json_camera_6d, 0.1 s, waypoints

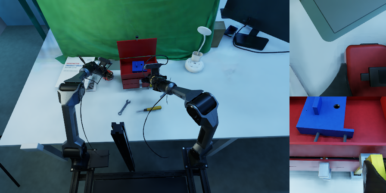R 45 -120 993, -11 -27 96, 99 -12 8, 14. L -256 -153 1143, 25 6 97, 88 41 -25, 66. Camera 914, 0 -54 -84
{"right": {"position": [0.045, -0.120, 0.993], "rotation": [-0.094, -0.956, -0.278, 0.990, -0.120, 0.080], "gripper": 0.014}, "left": {"position": [-0.256, -0.153, 1.143], "rotation": [0.412, -0.910, -0.049, 0.877, 0.411, -0.249], "gripper": 0.066}}

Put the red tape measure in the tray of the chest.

{"right": {"position": [0.045, -0.119, 0.995], "rotation": [-0.089, -0.956, -0.279, 0.990, -0.115, 0.078], "gripper": 0.000}, "left": {"position": [-0.255, -0.153, 1.143], "rotation": [0.412, -0.910, -0.045, 0.879, 0.410, -0.244], "gripper": 0.025}}
